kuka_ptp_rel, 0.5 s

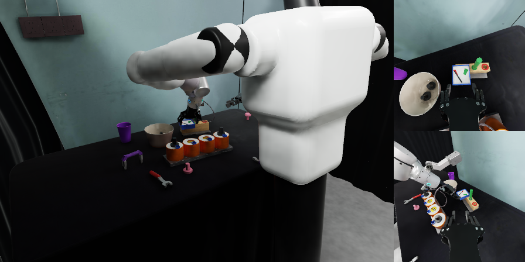R joints 64 70 -88 -94 71 1 24, 498 -171 172, 50 73 -47, 80 -59 -5, 34. L joints -82 8 104 -69 -120 19 47, 588 -12 89, 59 -13 -80, -24 -97 -2, 71. Camera -438 532 525, 80 -46 -39, -50 -87 -1

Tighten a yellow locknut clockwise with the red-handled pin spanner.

R: GRIP(35.0)
L: PTP_REL {A1 -7.99, A2 7.93, A3 2.59, A4 -13.34, A5 5.67, A6 15.25, A7 -2.71}
L: GRIP(72.4)
